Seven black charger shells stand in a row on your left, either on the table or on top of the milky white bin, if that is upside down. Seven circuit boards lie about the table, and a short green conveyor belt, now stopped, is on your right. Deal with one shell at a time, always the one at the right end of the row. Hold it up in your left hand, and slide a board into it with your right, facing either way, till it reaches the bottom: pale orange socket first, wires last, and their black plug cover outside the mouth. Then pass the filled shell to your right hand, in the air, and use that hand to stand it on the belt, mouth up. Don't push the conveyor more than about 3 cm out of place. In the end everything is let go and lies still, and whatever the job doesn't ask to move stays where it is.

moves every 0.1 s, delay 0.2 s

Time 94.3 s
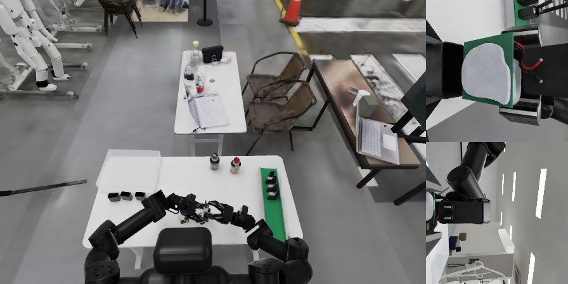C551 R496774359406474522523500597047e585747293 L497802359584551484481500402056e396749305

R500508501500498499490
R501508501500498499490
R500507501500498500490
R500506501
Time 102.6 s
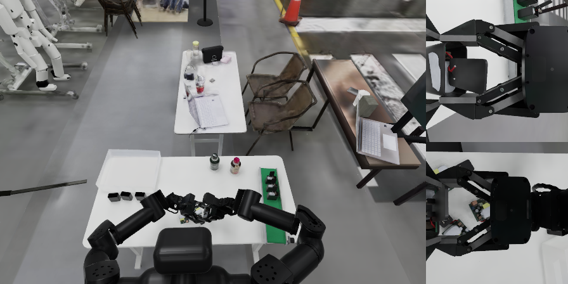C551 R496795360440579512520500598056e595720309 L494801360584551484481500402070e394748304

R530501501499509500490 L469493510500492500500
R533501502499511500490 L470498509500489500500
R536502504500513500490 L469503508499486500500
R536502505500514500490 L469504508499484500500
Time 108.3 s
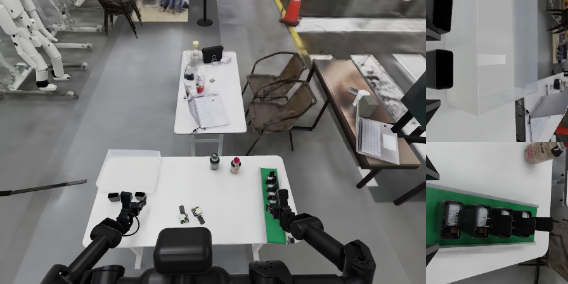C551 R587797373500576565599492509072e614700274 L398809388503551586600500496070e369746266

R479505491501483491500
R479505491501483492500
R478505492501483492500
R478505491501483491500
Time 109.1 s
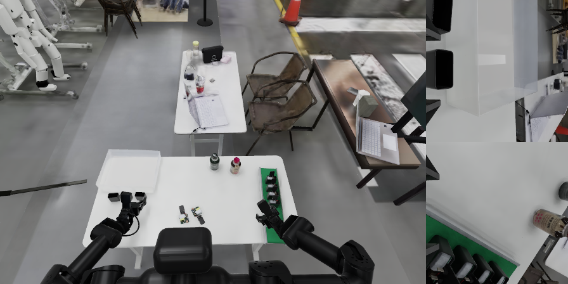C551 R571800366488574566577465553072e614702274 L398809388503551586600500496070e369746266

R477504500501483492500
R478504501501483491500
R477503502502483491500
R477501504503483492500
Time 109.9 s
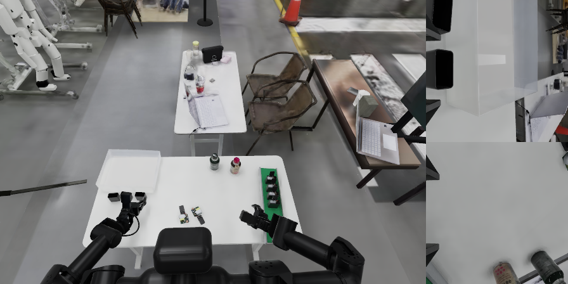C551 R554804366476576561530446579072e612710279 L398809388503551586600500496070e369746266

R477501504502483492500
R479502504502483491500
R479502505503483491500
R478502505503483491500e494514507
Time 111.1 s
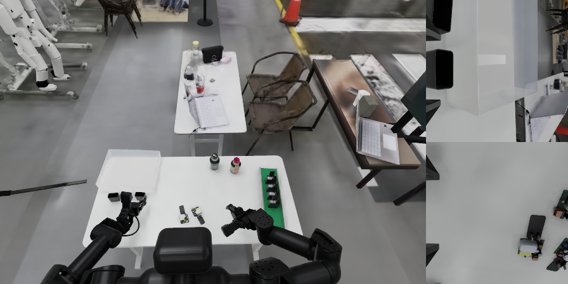C551 R527810367467583544447445565072e604723291 L398809388503551586600500496070e369746266

R479501506503483492500
R480501507503483491500
R479500507503483491500
R479500507503484491500
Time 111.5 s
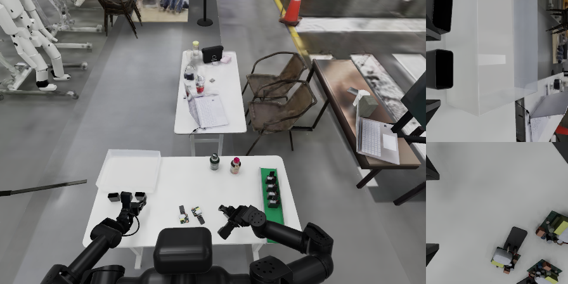C551 R518812367467586538426451547072e599726298 L398809388503551586600500496070e369746266

R479500507503484491500
R479501507502483491500
R479500507503483491500
R479500508503483491500
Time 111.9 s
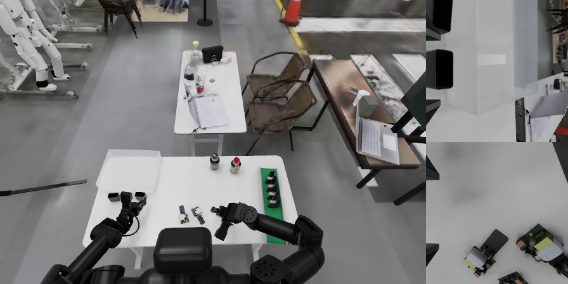C551 R510814367470590533411461525072e593727306 L398809388503551586600500496070e369746266

R479501506503483491500
R479500508503483491500e478503521
R479500507502483491500e476502521
R478499508503483492500
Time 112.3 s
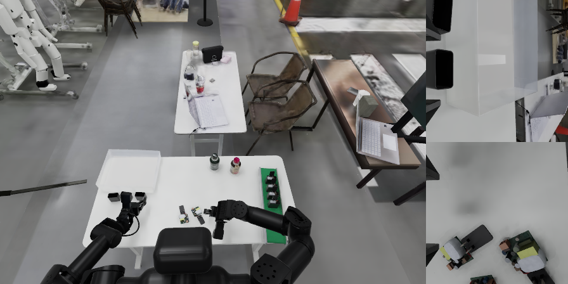C551 R502816367475592529404474499072e584728315 L398809388503551586600500496070e369746266

R479499508503483491500
R480500507503484491500
R487498507503490495500
R489499506502492496500
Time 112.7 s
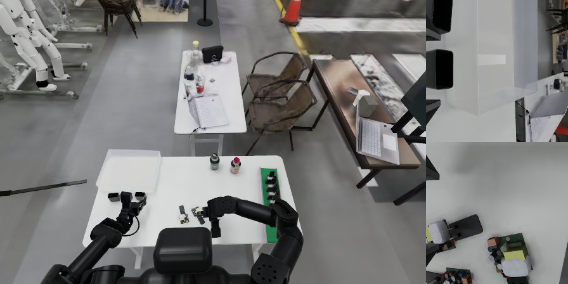C551 R493817368479594526404486475072e574728322 L398809388503551586600500496070e369746266

R490500505501491495500
R487498505502491495500
R491498506502493496500
R492499504501494497500
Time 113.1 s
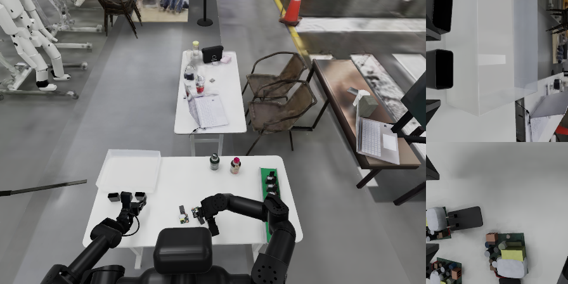C551 R488818369483595525408493462072e566727327 L398809388503551586600500496070e369746266

R493498505501494497500
R493498505502494497500
R493498505502494497500
R495498503501496498500
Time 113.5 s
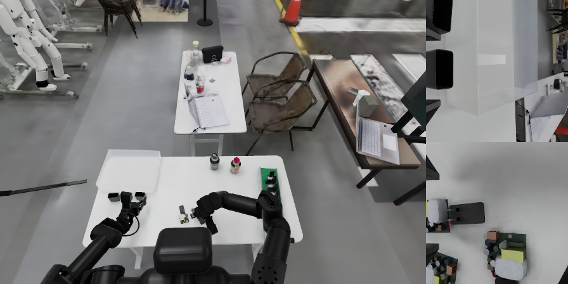C551 R486818369485596525411498455072e562726329 L398809388503551586600500496070e369746266

R497497504
R499497504
R500497503
R500497503
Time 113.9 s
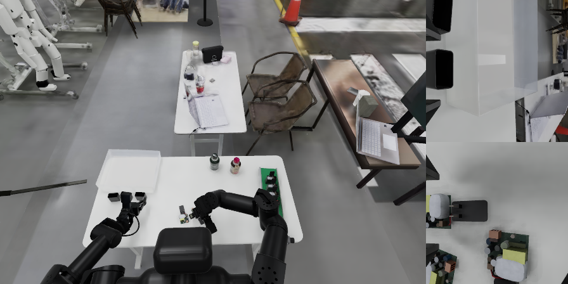C551 R484819369486596525412500452072e559725331 L398809388503551586600500496070e369746266

R500497503
R500498502
hold
hold
hold
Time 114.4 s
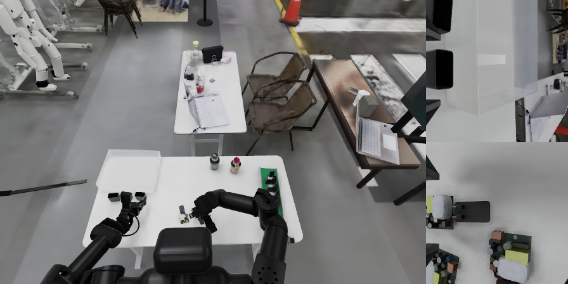C551 R484818370486596525412500452072e559725331 L398809388503551586600500496070e369746266

R500502500500500500490 L499513501
R501504500500500500490 L499524502
R501504500500500500493 L500520501
R500505499 L501515505
R500506499 L500514508
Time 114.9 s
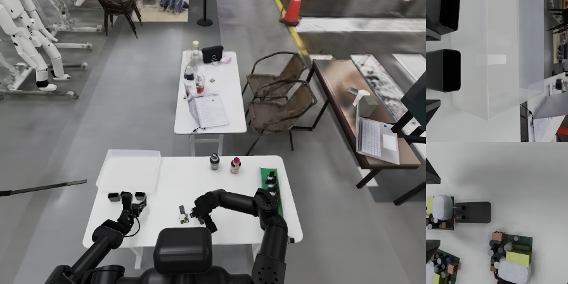C551 R484818370485596526413500451063e559725331 L398816388504552585600500496070e372749267

R500506498499499500500 L501515507
R500505497 L501508505
R500507497 L501504505
R499510497 L501503506
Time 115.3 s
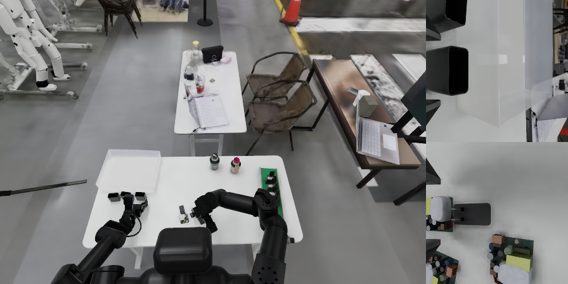C551 R485820371485596525413499451063e559725331 L398821390503552585600500496070e375752269

R499511497 L501503506
R499511496 L501502506
R499510497 L500502506
R499511496 L500502506
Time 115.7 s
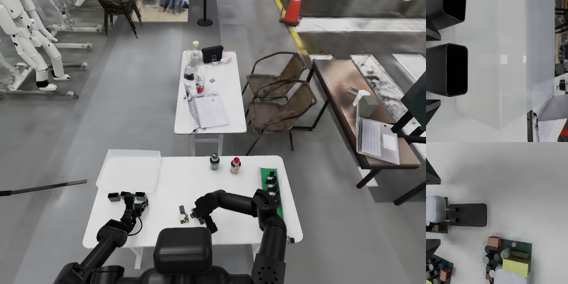C551 R485822371485595526413500451063e558726330 L398822392503552586600500496070e377753271

R499509497 L501501504
R499506497 L501500502
R499503497
R499503497
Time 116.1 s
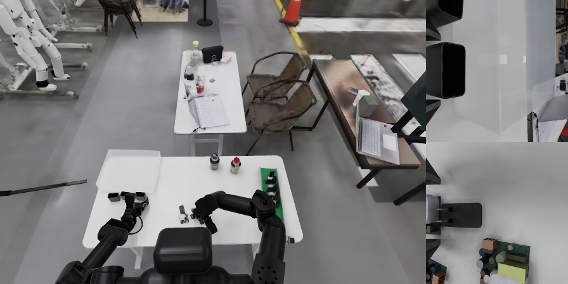C551 R485825371485596525413500451063e557727330 L398823393503552586600500496070e378753272

R499503497
R499503497
R499502498
hold
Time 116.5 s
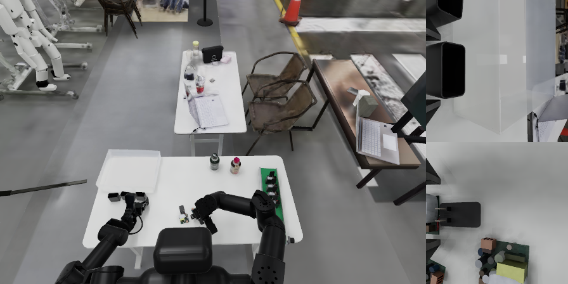C551 R485825370485596525413499451063e557728330 L398823394503552586600500496070e378753272

hold
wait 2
R500500500500500500460 L500500500500500500460
R500500500500500500460 L500500500500500500460
R500500500500500500460 L500500500500500500460
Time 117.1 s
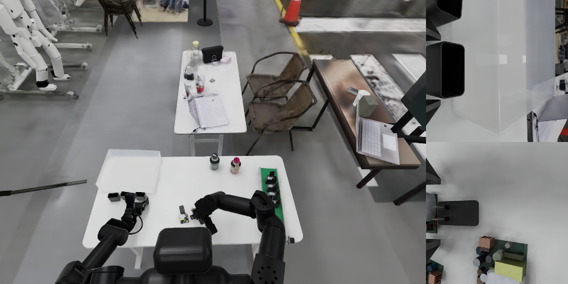C551 R485825370485596525413499451052e557728330 L398823394503552586600500496059e378753272

R501500500500500500460 L500500500500500500460
R500500500500500500460 L500500500500500500460
R500500500500500500460 L500500500500500500460
hold
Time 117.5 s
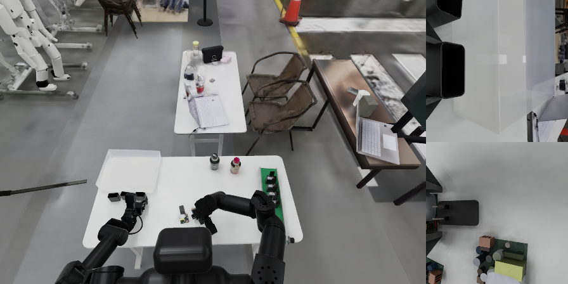C551 R485825370485596525413499451046e557728330 L398823394503551586600500496056e378753272

hold
R500496500 L500496499
R500492500 L500493497
R501484500499501501490 L503487494500501500490
R502477503498503502490 L506484491500503500490
R503474504496506503490 L512483490500505500490
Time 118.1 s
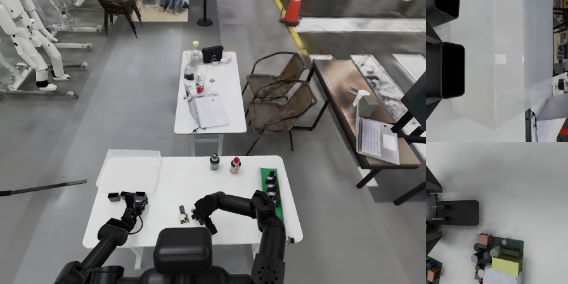C551 R485824368485596523413498451046e558727330 L399820393504551586600500496056e376752271

R504474503494508505490 L515486489499506501490
R505477502491510506490 L521490489499509501490
R507479501489512507490 L525494489500511500490
R508481502489512507490 L526497488500511500490
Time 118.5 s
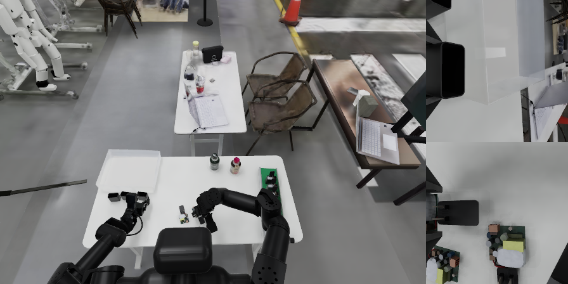C551 R486814367480597512408486464046e563724330 L407814389514551585599500484056e372749269

R509482503489513507490 L527497488500511500490
R508482502489513507490 L528496489500512500490
R509483501489513507490 L527496490500512500490
R509484500488513508490 L527495490500512501490
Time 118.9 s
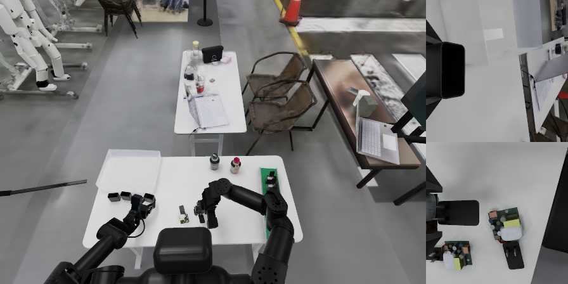C551 R489807366472596499405472485046e567723328 L419813385528551581595499468056e371747269

R508485499488513508490 L527496490500512501490
R508485498488513507490 L528495490500512500490
R508485498488513507490 L527495490500511500490
R509485499488513507490 L527495490500511500490
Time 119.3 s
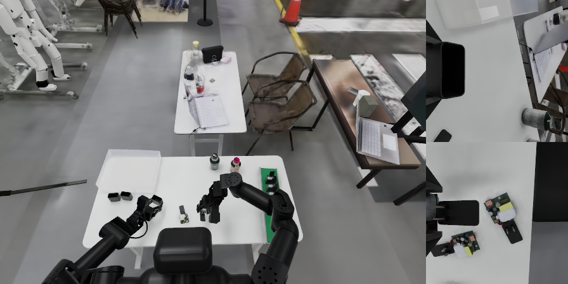C551 R491801365461591488408462509046e572722326 L430811381541551575588500452056e370747270

R509485498488512507490 L528495490500512500490
R508485498488513507490 L528495490500512501490e504504504
R508485498488513507490 L528495491500511500490e505505504
R508485497488512508490 L529494491500511499490
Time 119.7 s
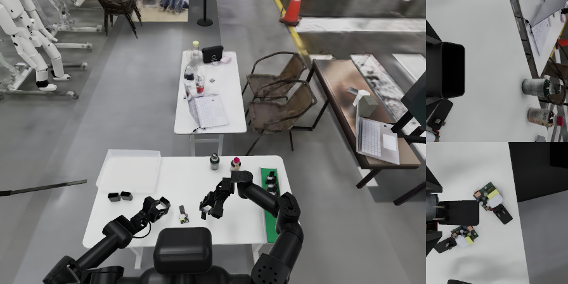C551 R494795364451585480415457530046e577723323 L440810378552552568580500439056e371747272

R507485497488512508490e513506487 L528495490500511500490
R508485498487513507490 L529494491500512500490
R507484497487513508490 L529495491500512500490
R507484497488512508490 L529494491501511500490
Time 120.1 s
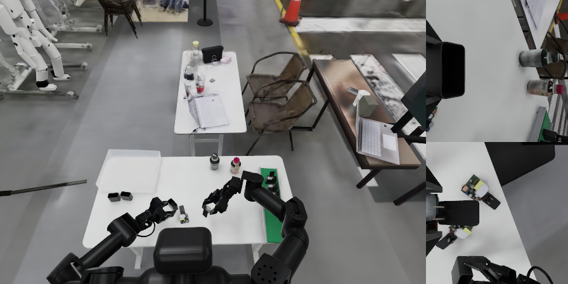C551 R496789363438575475427457553046e582724319 L452809374562552558568499427056e373748275

R507485496488512507490 L529495490501511500490
R507485496488512507490 L529495490500512500490
R508484496488512507490 L528495491500512500490
R508484496487513508490 L528495492500511500490
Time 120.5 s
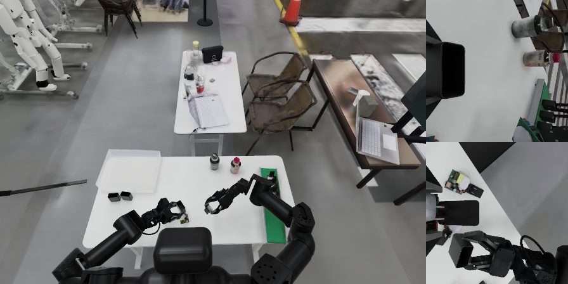C551 R499783362426563474442462572046e588724314 L464807370571552547555500417056e375749279

R507484497488513508490 L528496491500511500490
R506486497488512507490 L528495490500511500490
R505486496488512507490 L527496491500511500490
R500489497488512508490 L527496491500512500490
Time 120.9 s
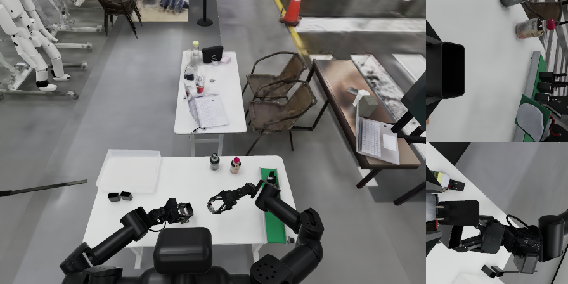C551 R502777361416550478461473588046e594723308 L476805366578552535541500409056e379750284

R496493497488512508490 L527496491500512500490
R497497497493507504490 L517496496501506500490e511505505
R495499498494505503490 L514497497501505500490e510505504
R491498500492507505490 L516498493499507500490
